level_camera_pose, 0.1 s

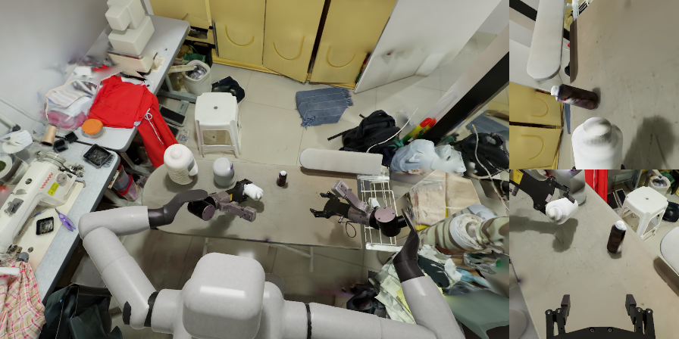R 255 978 351, -64 62 46, 59 1 81, 70. L -11 1064 441, 63 58 51, -10 72 -69, 50. Camera 1144, 1 89 45, 100 -2 0
R564744338436562546559501581070 L497766360563558551490572431050

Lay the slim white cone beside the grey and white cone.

R564745338436562546559501581070 L500767363566552554505569428009
